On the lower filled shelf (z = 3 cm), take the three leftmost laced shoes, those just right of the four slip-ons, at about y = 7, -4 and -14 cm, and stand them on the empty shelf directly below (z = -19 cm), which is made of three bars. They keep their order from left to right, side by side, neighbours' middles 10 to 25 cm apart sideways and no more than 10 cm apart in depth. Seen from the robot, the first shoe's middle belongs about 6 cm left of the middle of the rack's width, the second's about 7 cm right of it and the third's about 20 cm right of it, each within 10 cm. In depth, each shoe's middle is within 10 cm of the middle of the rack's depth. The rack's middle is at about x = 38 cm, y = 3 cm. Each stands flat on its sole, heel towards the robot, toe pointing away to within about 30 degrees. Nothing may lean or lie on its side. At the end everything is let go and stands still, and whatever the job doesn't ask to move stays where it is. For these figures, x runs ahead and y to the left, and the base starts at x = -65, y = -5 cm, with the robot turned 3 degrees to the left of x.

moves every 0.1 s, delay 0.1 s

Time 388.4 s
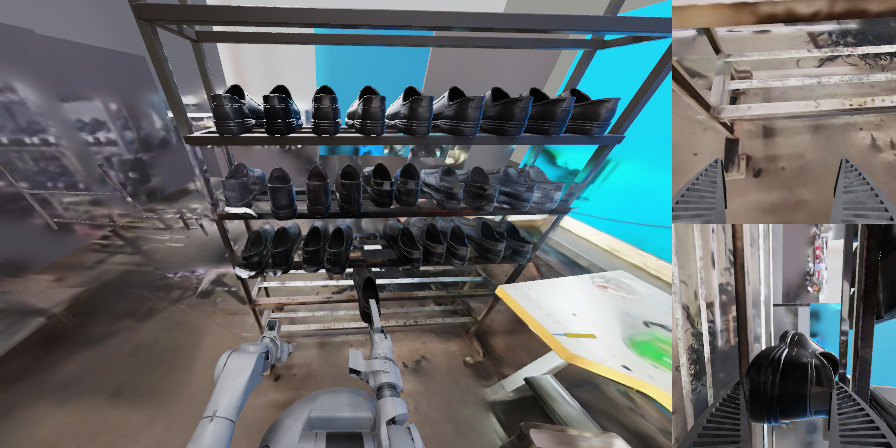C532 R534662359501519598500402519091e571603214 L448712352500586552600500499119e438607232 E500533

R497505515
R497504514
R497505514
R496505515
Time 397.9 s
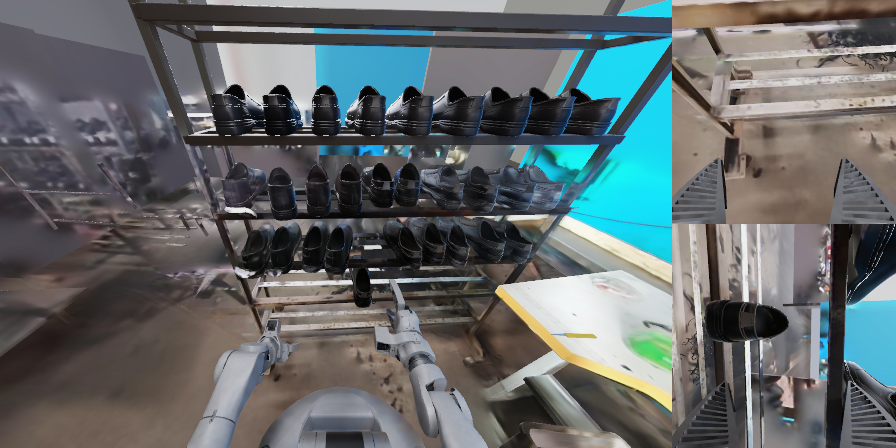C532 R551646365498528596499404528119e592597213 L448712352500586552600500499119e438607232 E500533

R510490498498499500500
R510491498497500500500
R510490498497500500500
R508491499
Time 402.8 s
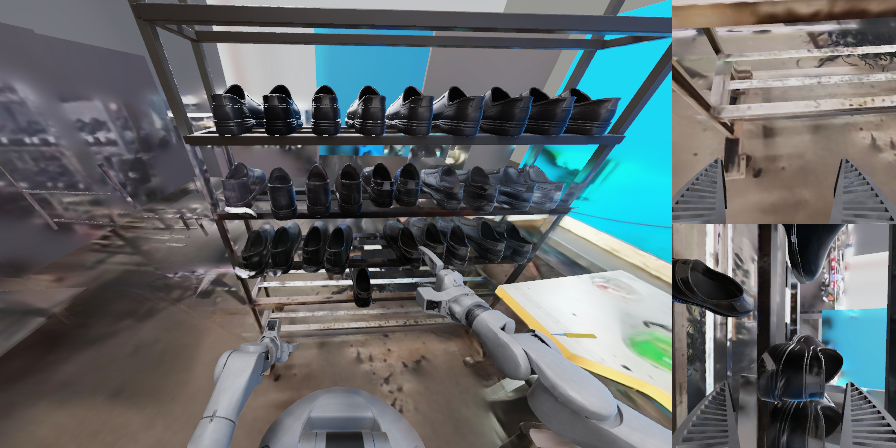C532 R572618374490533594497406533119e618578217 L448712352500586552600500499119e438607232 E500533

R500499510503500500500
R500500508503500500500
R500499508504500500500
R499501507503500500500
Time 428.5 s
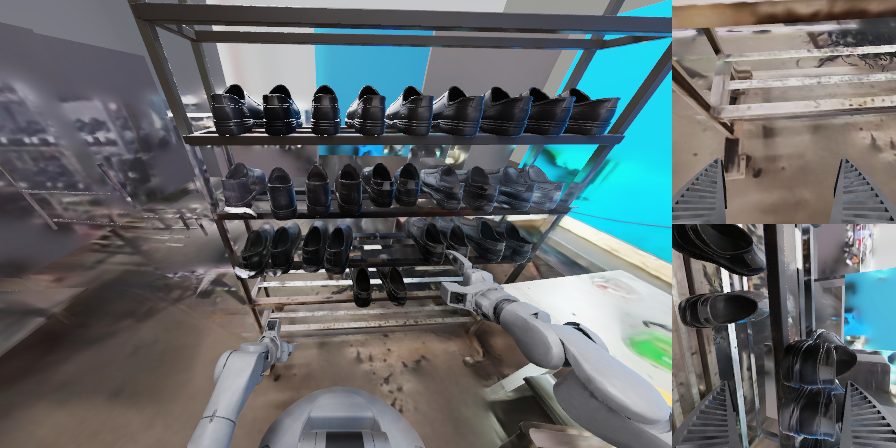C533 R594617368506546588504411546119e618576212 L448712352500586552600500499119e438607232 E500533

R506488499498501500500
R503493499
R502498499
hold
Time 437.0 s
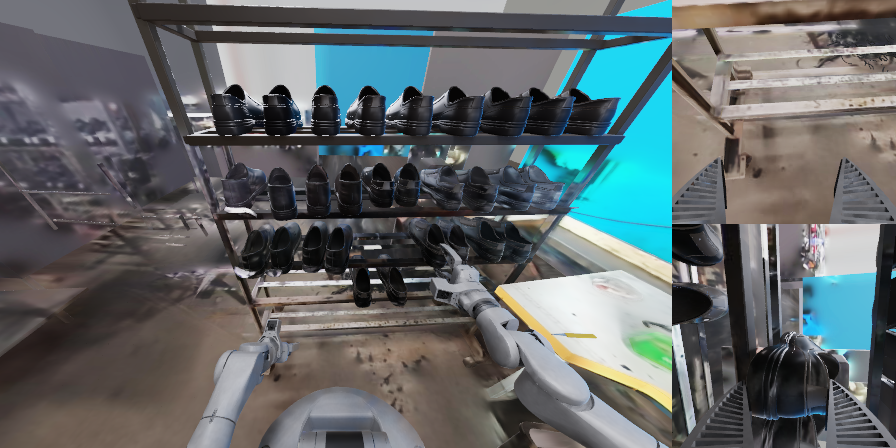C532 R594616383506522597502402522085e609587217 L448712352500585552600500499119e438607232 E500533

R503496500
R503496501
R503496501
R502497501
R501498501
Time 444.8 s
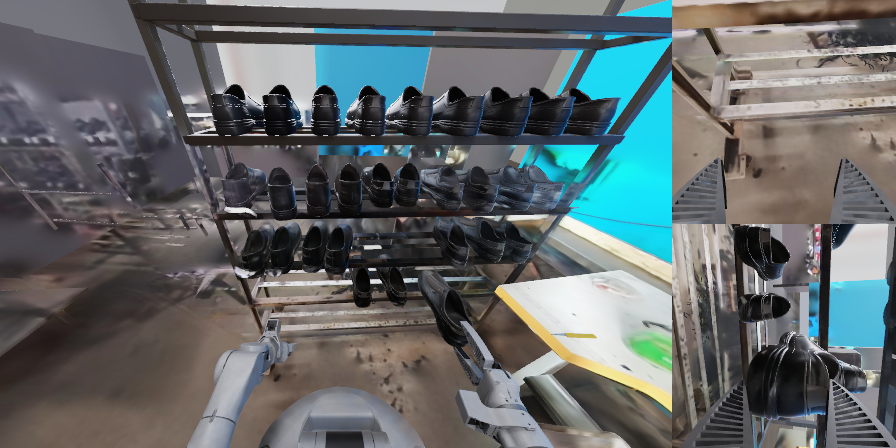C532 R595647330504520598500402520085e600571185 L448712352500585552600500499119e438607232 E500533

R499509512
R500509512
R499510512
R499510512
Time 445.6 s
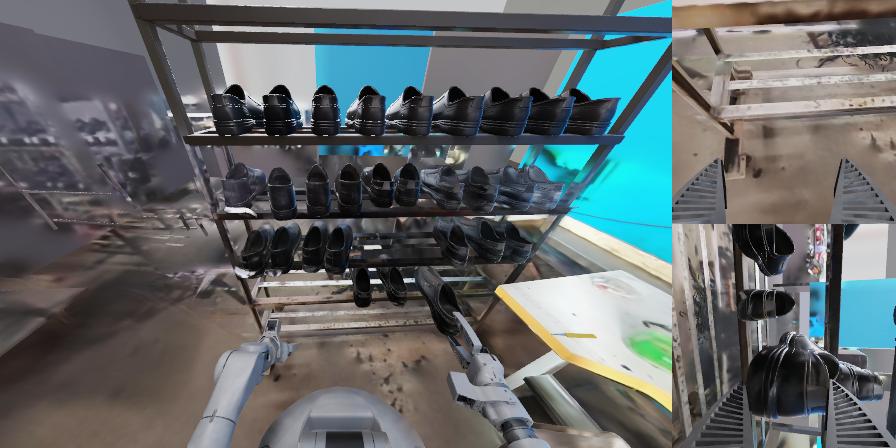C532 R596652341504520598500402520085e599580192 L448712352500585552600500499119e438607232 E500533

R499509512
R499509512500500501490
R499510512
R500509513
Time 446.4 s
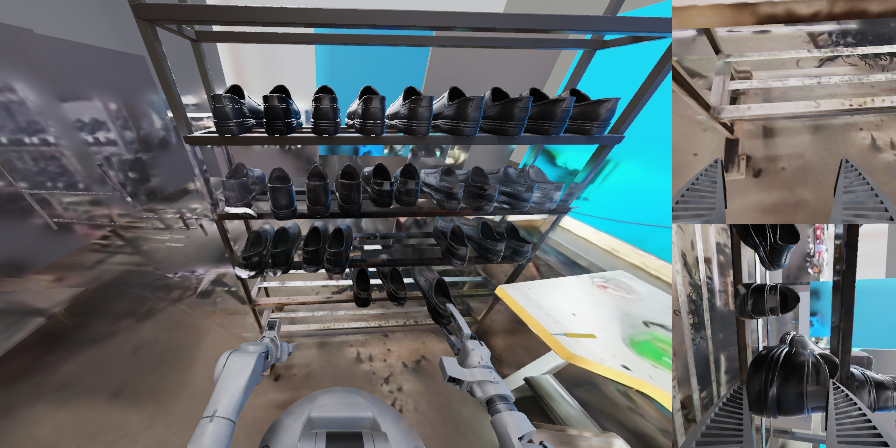C532 R598656352504519598500402519085e598587201 L448712352500585552600500499119e438607232 E500533

R499509513
R499509513
R500509513500500501490
R499510512
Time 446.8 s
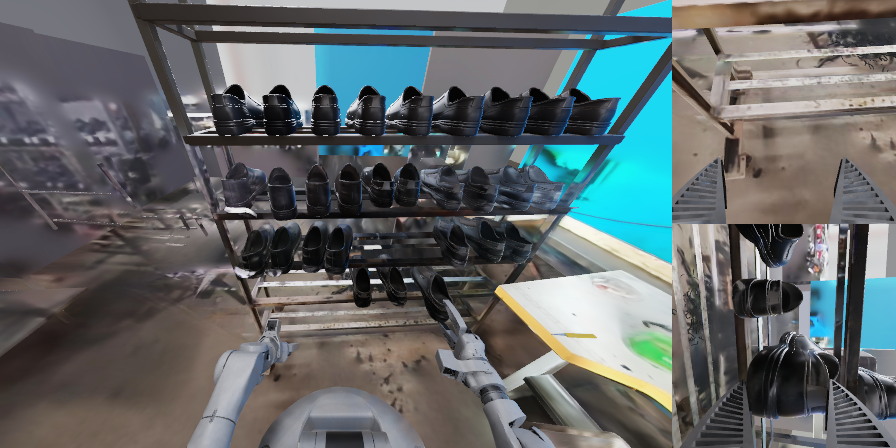C532 R598659357504519598500402519085e598590205 L448712352500585552600500499119e438607232 E500533

R499509513
R499508514
R499508513
R499509513
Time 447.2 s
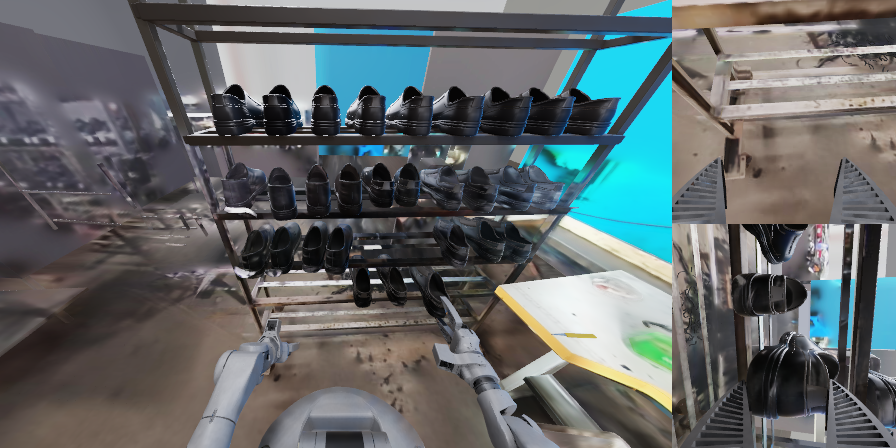C532 R599661362504519598500402519085e596594210 L448712352500585552600500499119e438607232 E500533

R499509513
R499509513500500502490
R499509513
R499508513
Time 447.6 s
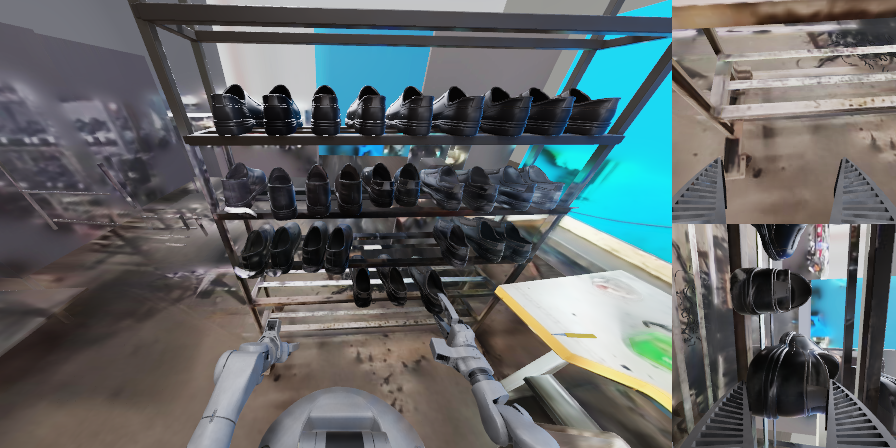C532 R600664368504519598500402519085e595596215 L448712352500585552600500499119e438607232 E500533

R499507514
R498508514
R499507514
R499507513501499501490
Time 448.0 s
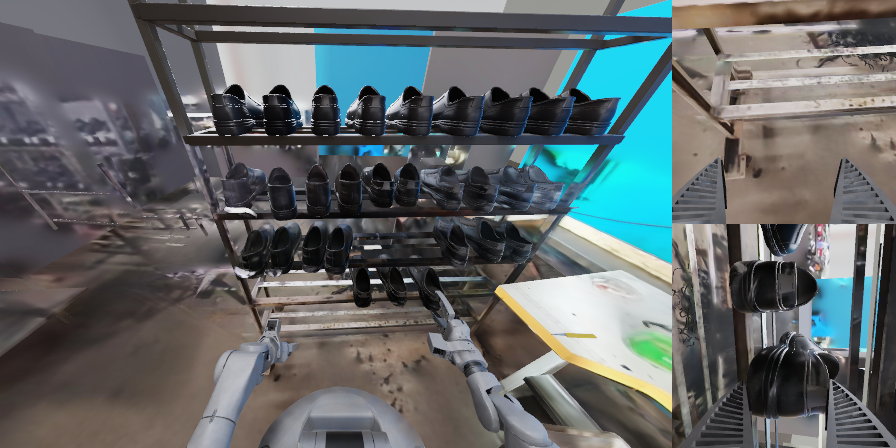C532 R601667373504519598500402519085e594599221 L448712352500585552600500499119e438607232 E500533

R499506512
R498505508
R497505507
R497507507
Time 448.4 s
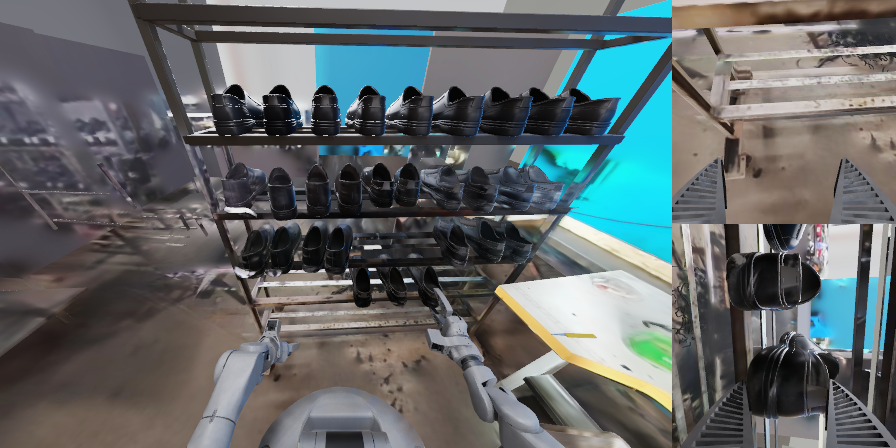C532 R601669377504518598500402518085e592601226 L448712352500585552600500499119e438607232 E500533

R497507508
R497506508
R497506507
R497506506
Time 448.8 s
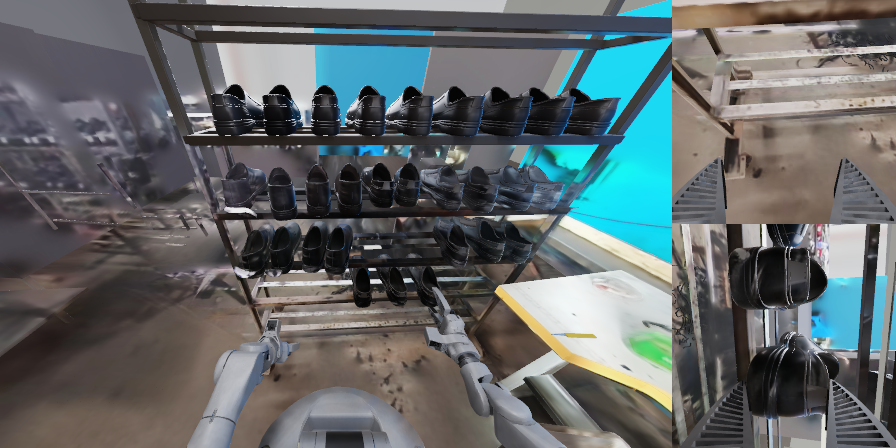C532 R602671380504518598501402518085e591602229 L448712352500585552600500499119e438607232 E500533

R496505505
R496505504
R496504504
R496505504
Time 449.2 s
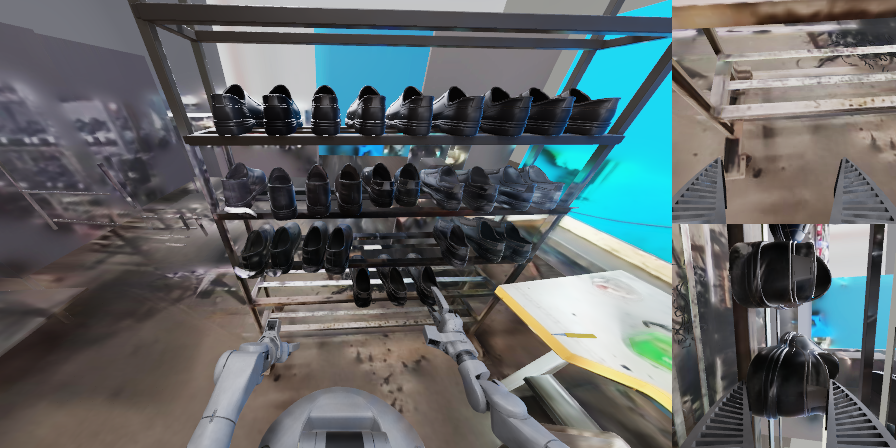C532 R602672382504518598501402518084e590603232 L448712352500585552600500499119e438607232 E500533

R496504504
R495504503
R495503502
R495503502
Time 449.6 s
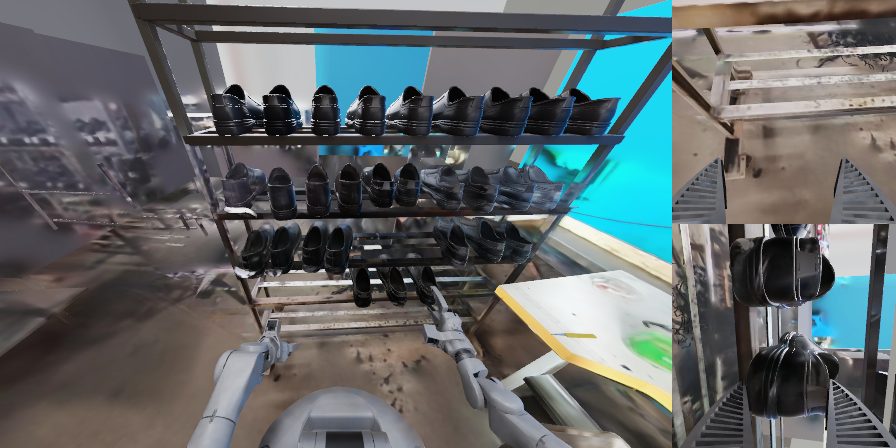C532 R602673383504518598501402518084e589603234 L448712352500585552600500499119e438607232 E500533

R496503502
R495503502
R495503502
R495503502
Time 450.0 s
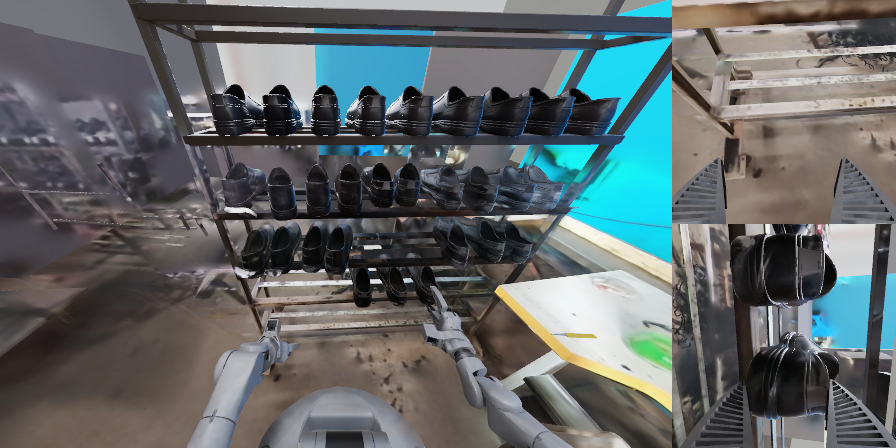C532 R602674384504518598501402518084e589604236 L448712352500585552600500499119e438607232 E500533

R495503502
R495503501
R495503501
R495503502
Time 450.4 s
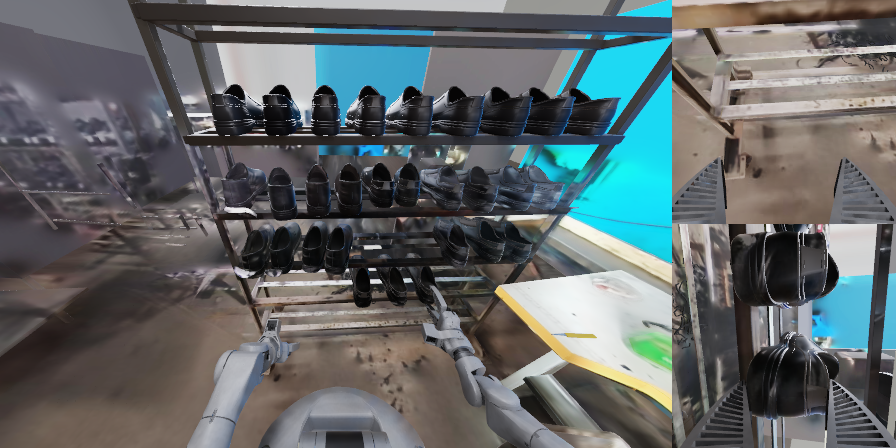C532 R602674385504518598501402518084e588604237 L448712352500585552600500499119e438607232 E500533

R495503502
R495503502
R495503501
R495502500
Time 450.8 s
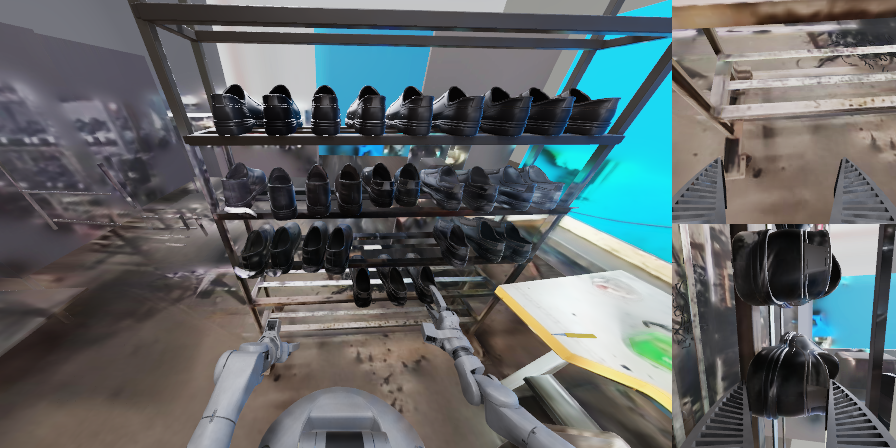C532 R602675386504518598501402518084e588604238 L447712352500585552600500499119e438607232 E500533

R495502500
R495502500
R495501500
R497501500
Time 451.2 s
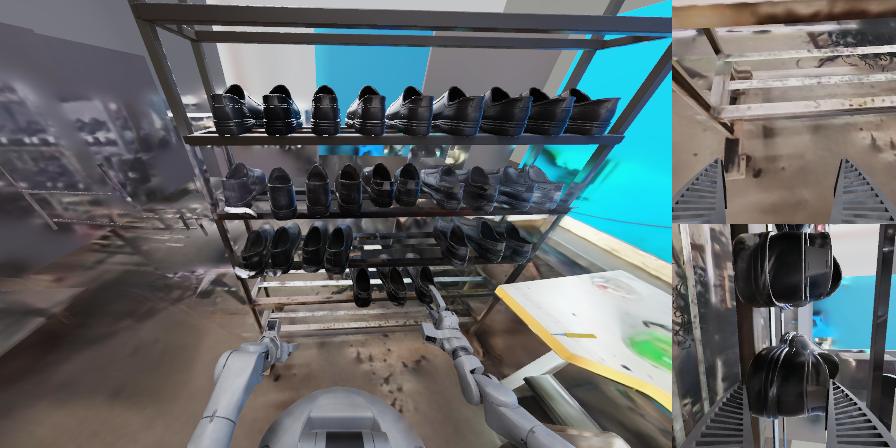C532 R602675386504518598501402518084e588604238 L447712352500585552600500499119e438607232 E500533

R498501499
hold
hold
hold
R500500500500500500537
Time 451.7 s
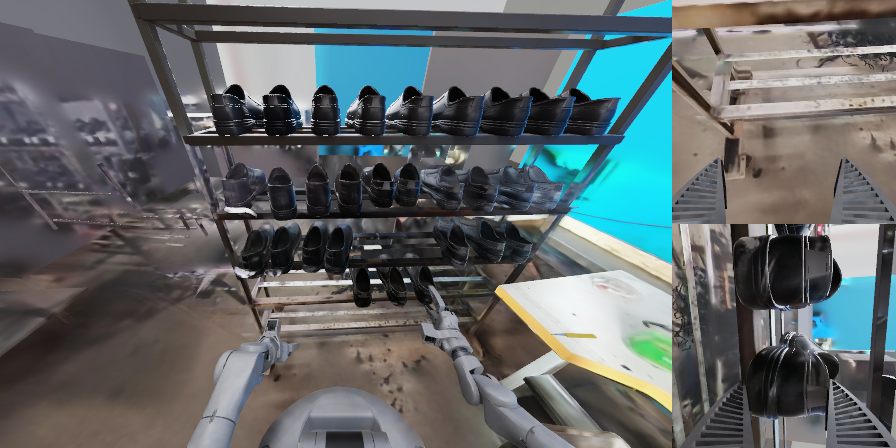C532 R601675386503518598501402518084e588604238 L447712352500585552600500499119e438607232 E500533

R500500500500500500537
R500501500500500500530
R500502499500500500507
R500502499
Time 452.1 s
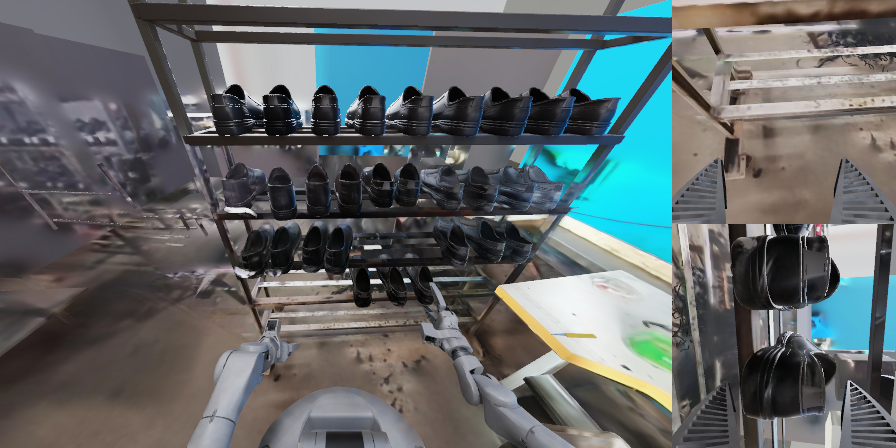C532 R601675386503518598501402517119e588604238 L447712352500585552600500499119e438607232 E500533

hold
hold
R500501494
R500500488
R501500484
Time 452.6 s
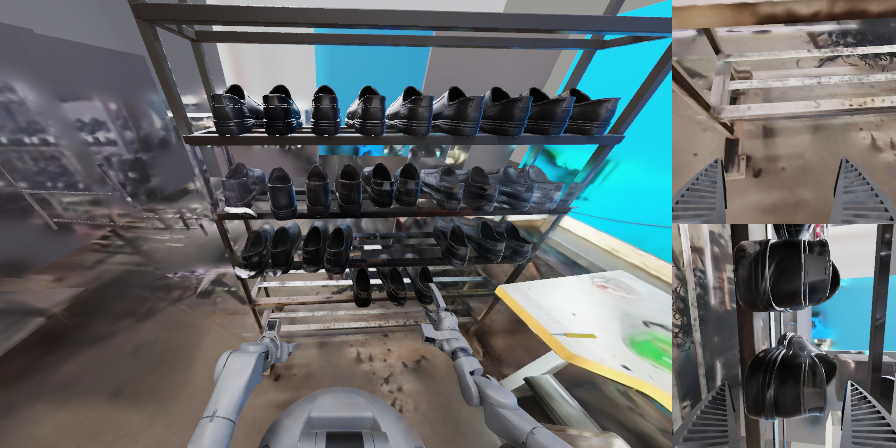C532 R600675385503518598501402518119e588604237 L447712352500585552600500499119e438607232 E500533

R504499484
R505498484
R505498485
R505499486
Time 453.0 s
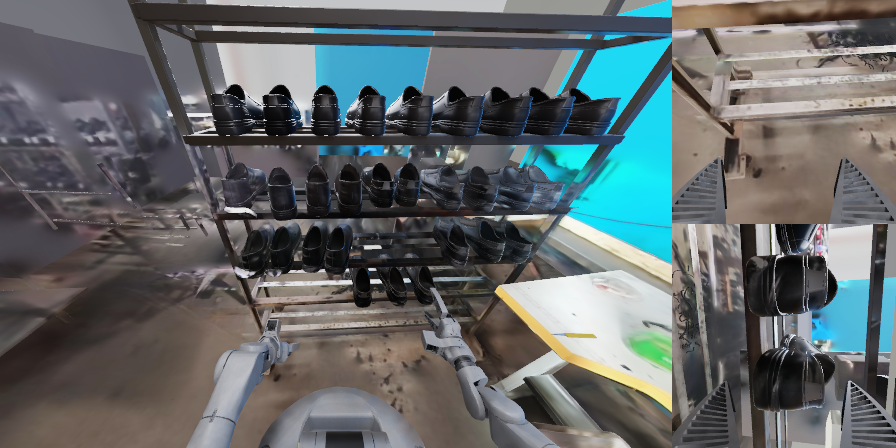C532 R599675379502518598501402518119e589603232 L447712352500585552600500499119e438607232 E500533

R505499489
R506494489
R506490489
R505491487
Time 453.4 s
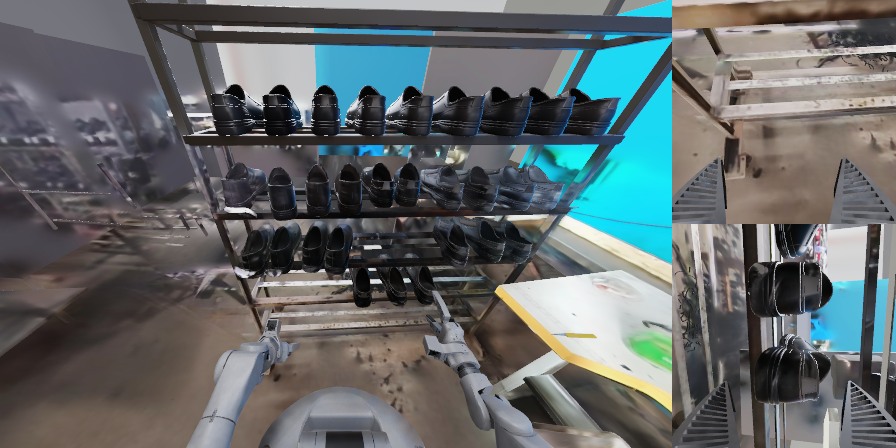C533 R599674375502517598501401517119e590602227 L447712352500585552600500499119e438607232 E500533

R505492487
R506492487
R506492487
R505492487
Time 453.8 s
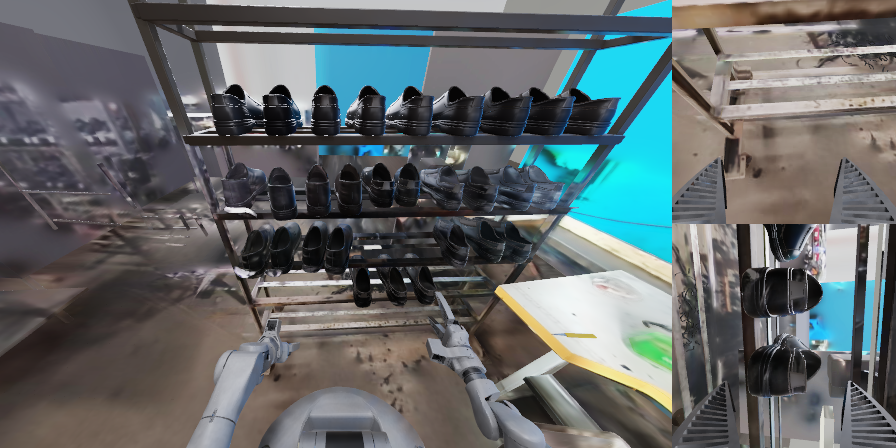C533 R599670370502517599501401517119e593600221 L448712352500585552600500499119e438607232 E500533

R505496491
R506499496
R506500499
R506500500
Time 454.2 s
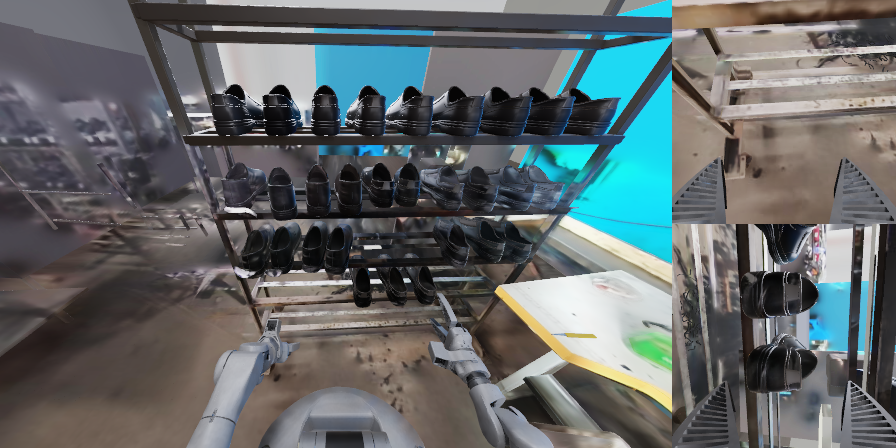C532 R599668367502517598501402517119e594598218 L448712352500585552600500499119e438607232 E500533

R506500500
R506500500
R504500500
R502500500
hold
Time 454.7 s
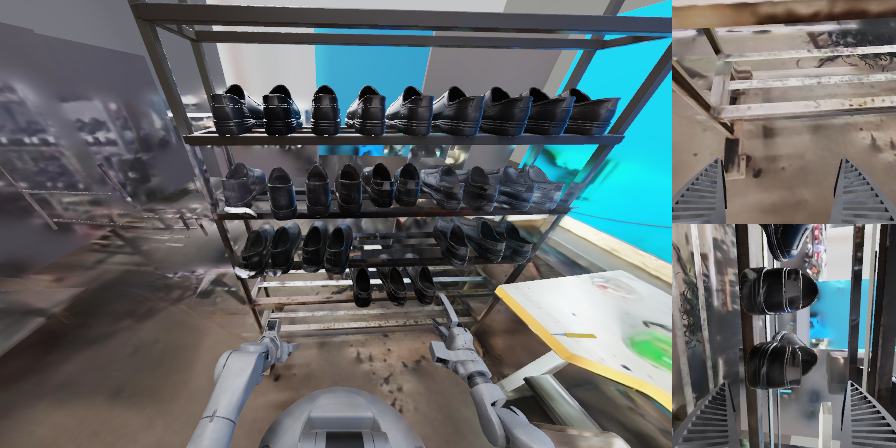C532 R600668367503518598501402518119e594598218 L448712352500585552600500499119e438607232 E500533

hold
hold
hold
hold
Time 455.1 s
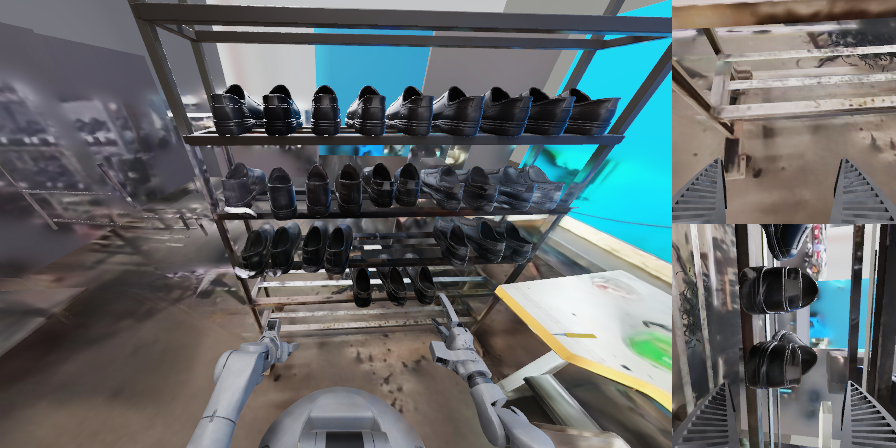C532 R600668367503518598501402518119e594598218 L448712352500585552600500499119e438607232 E500533

hold
hold
hold
hold
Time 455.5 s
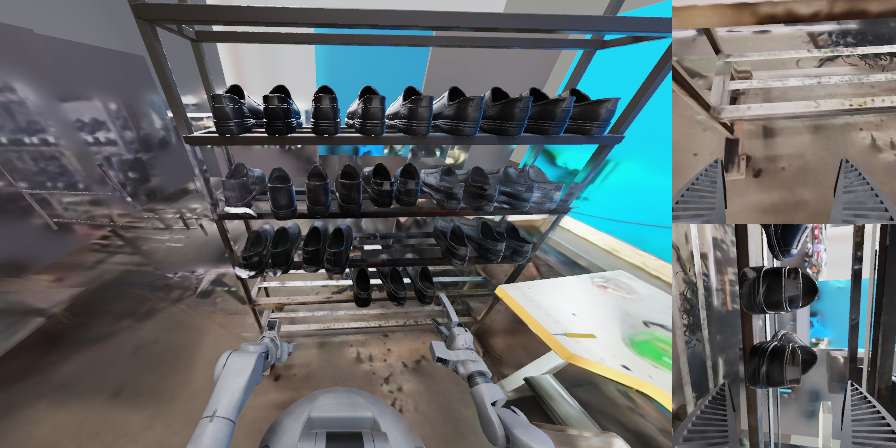C532 R600668367503518598501402518119e594598218 L448712352500585552600500499119e438607232 E500533

hold
hold
hold
hold
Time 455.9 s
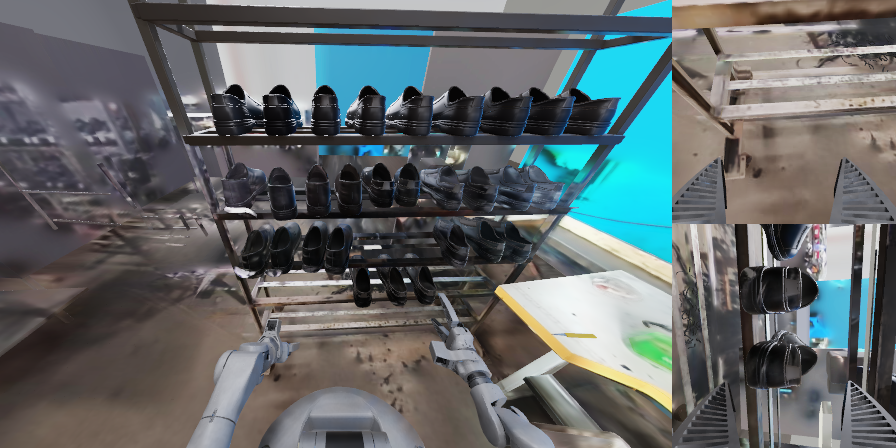C533 R600668367503518598501402518119e594598218 L448712352500585552600500499119e438607232 E500533

done
